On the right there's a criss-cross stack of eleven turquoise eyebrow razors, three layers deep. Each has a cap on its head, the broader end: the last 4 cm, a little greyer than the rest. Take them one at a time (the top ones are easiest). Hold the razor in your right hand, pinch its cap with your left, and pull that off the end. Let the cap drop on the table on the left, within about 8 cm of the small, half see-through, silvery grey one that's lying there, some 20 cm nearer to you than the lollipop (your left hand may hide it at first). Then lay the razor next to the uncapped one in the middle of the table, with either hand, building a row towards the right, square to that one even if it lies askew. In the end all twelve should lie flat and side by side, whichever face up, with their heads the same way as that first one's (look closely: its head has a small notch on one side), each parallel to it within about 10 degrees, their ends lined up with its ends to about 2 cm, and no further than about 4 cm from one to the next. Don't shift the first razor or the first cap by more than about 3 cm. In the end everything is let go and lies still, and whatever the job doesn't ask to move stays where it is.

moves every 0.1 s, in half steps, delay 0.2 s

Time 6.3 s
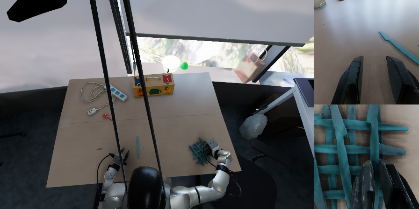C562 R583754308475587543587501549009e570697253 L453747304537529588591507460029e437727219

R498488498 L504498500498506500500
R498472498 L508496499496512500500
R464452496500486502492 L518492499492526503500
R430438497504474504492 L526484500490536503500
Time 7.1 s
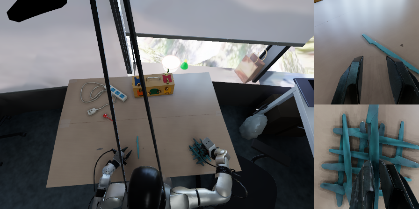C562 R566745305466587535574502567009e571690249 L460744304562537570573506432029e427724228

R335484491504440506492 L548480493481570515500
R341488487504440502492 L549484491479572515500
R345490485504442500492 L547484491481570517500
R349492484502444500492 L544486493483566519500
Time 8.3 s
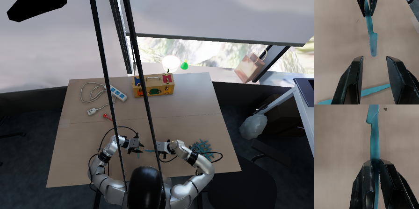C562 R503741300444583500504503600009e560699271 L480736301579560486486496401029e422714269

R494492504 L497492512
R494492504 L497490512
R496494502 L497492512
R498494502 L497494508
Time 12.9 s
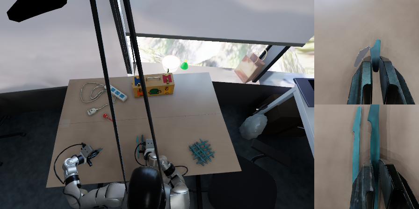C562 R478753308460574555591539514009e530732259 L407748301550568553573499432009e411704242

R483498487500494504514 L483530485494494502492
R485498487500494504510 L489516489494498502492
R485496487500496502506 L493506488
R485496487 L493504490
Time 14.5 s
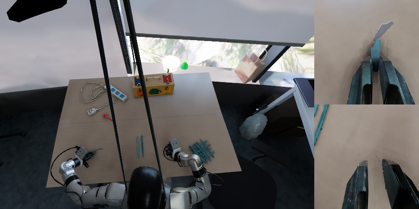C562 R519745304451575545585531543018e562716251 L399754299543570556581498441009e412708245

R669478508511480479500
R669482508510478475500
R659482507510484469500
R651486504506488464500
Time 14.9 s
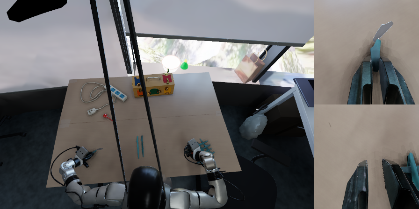C562 R548743303454580539582521554018e571700244 L399754299543570556580498441009e412708245

R612486502504494470500
R584488502502498474500
R550490501503502484500
R530486504503504490500
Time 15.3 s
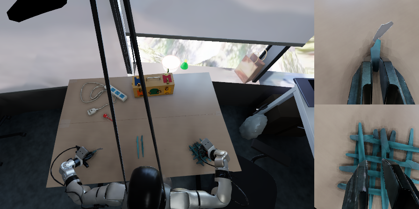C562 R571743303465586537579506561018e572694245 L399754299543570556580498441009e412708245

R518486505504504496500
R516486505504504496500
R516486505504504496500
R514486505504504496500
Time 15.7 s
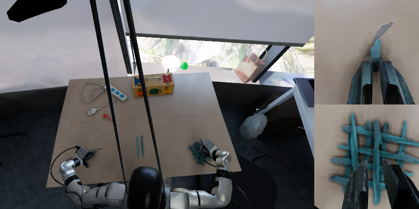C562 R573743303467587537579503562018e572694245 L399754299543570556580498441009e412708245

R512488505
R508492503
R504496502
hold
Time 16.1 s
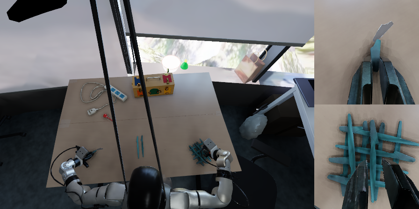C562 R574741303469587538579502561018e572693245 L399754299543570556580498441009e412708245

hold
hold
hold
R500518498 L500500500500500500520
R500534498 L500500500500500500520
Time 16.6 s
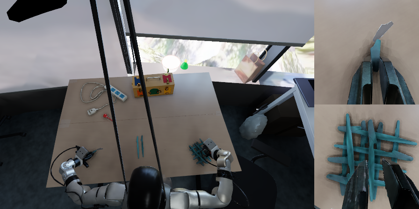C562 R575741303469587538580501560018e572694245 L399754299543570556580498441009e412708245

R500556498 L500500500500500500514
R500568496
R500558498
R500542500
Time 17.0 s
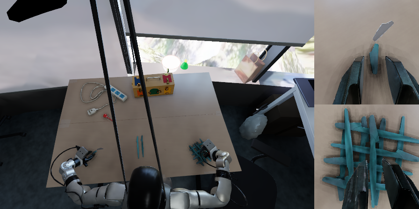C562 R574747303469587538580502560018e571696245 L399754299543570556580498441027e412708245

R500524500
R498514500
R496506502500498502482
R496504500500498502482
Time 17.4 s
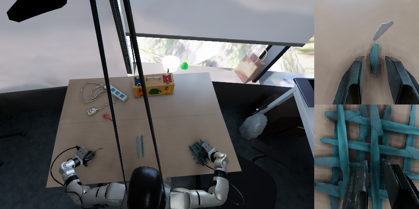C562 R575754303470587538580502560018e570701246 L399754299543570556580498441027e412708245

R496504500500498502492
R494504500500498500492
R496504498500498500492
R496488498 L502484500
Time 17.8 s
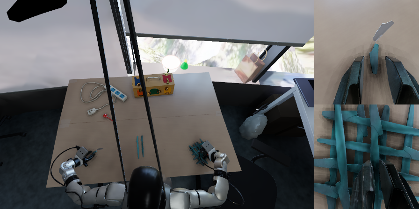C562 R575754303470587539580501560009e570701246 L399754299543570556580498441027e412707244

R496474498 L504470500
R470452498500492504492 L544458503504514498500
R446434502504482504492 L585452510508524495500
R398446501507466508492 L629456513512538493500
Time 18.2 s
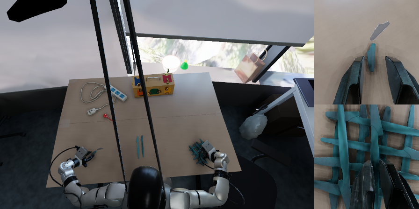C562 R574752303470587538579501561009e571699246 L400751298544571555580497439027e411705242

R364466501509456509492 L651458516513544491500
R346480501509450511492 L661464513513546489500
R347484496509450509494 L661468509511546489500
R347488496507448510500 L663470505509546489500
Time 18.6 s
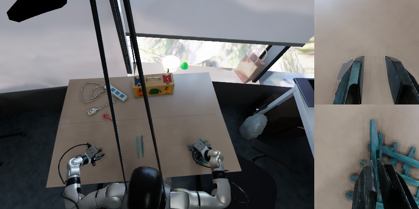C562 R553744302457584532561502579000e571696245 L424744299560566545561498421027e410700238

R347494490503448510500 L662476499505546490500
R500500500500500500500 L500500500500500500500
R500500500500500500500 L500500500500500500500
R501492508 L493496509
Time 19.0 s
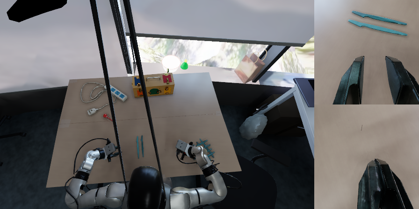C562 R532741302445580523539501592000e570699250 L447739301572561533541501409027e410699242

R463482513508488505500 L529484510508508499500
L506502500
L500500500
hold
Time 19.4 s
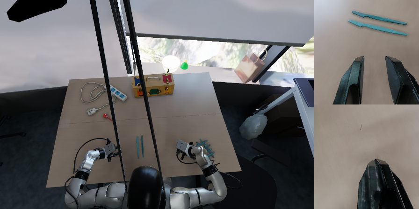C562 R532741303445580524540500592000e570698250 L446739301571561533541502409027e410698242

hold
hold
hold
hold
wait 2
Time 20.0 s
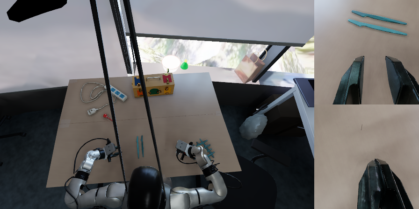C562 R532741303445580524540500592000e570698250 L446739301571561534542502409027e410698242

R516500497500502498518
R532500494498504498518
R569498485496508494513
R599496479493512490500
R617492476493514490500
R619488478495514492500
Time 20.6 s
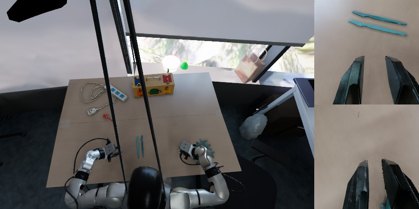C562 R541741301449583524543501590017e571695247 L446739301571561534542502409027e410698242

R593490486498510494500
R566490491500506496500
R534496496
R520500495
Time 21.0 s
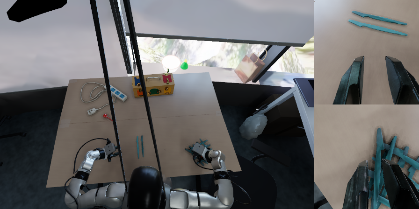C562 R559740297455586524550501587017e572689243 L446739301571561534542502409027e410698242

R508500497
R506502498
R506502498
R506502498
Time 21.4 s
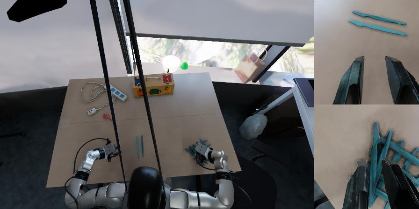C562 R561740297456586525550501587017e572689242 L446739301571561534542502409027e410698242

R502502498
hold
hold
hold
